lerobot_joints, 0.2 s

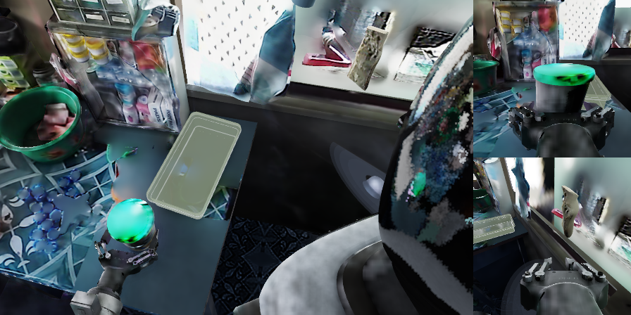R joints -152 47 113 122 59 -26 -44, 297 -461 270, 74 30 -60, 37 -93 0, 28. L joints 112 -61 -50 -107 -28 -9 36, 377 272 73, 83 -52 -21, -53 -85 0, 102. Camera -10 168 873, 50 -20 -84, -36 -93 0
{"right_j1.pos": -152.2, "right_j2.pos": 47.2, "right_j3.pos": 112.6, "right_j4.pos": 121.8, "right_j5.pos": 59.0, "right_j6.pos": -25.8, "right_j7.pos": -44.4, "right_grip.pos": 27, "left_j1.pos": 111.9, "left_j2.pos": -61.4, "left_j3.pos": -49.6, "left_j4.pos": -106.8, "left_j5.pos": -27.7, "left_j6.pos": -9.5, "left_j7.pos": 36.1, "left_grip.pos": 100}

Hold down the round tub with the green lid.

{"right_j1.pos": -152.2, "right_j2.pos": 47.2, "right_j3.pos": 112.6, "right_j4.pos": 121.8, "right_j5.pos": 59.0, "right_j6.pos": -25.8, "right_j7.pos": -44.4, "right_grip.pos": 27, "left_j1.pos": 111.5, "left_j2.pos": -61.2, "left_j3.pos": -49.4, "left_j4.pos": -106.7, "left_j5.pos": -27.8, "left_j6.pos": -8.7, "left_j7.pos": 36.0, "left_grip.pos": 60}
